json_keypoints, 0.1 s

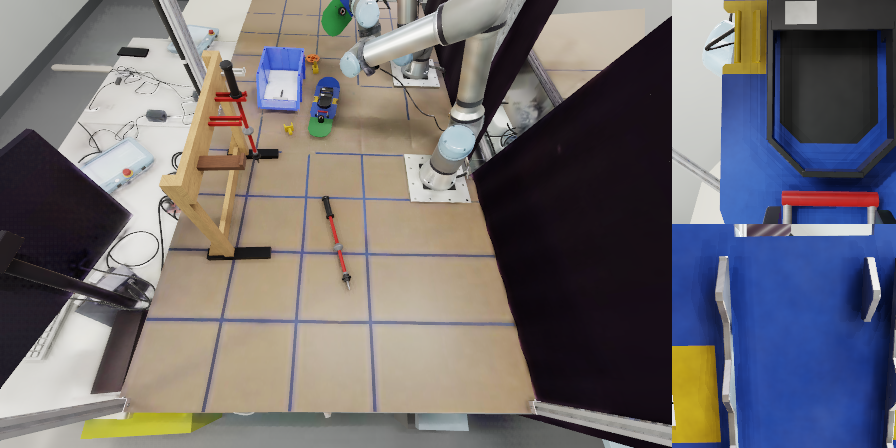R 348 -337 399, -20 92 32, 69 -10 71, 69. L 375 -248 386, 11 -96 -24, -69 10 -72, 42. Camera 453 1085 914, -2 -47 -88, -100 -1 3
{"right": {"points": [372.9, -447.7, 359.7, 317.3, -332.6, 366.8, 379.3, -341.3, 430.7]}, "left": {"points": [361.6, -132.3, 415.8, 354.0, -244.7, 364.1, 396.8, -251.0, 408.8]}}

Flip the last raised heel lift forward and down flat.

{"right": {"points": [372.9, -447.9, 359.8, 331.2, -334.5, 380.8, 365.7, -339.4, 416.4]}, "left": {"points": [360.7, -112.2, 427.2, 339.2, -222.6, 360.8, 409.9, -232.9, 434.6]}}
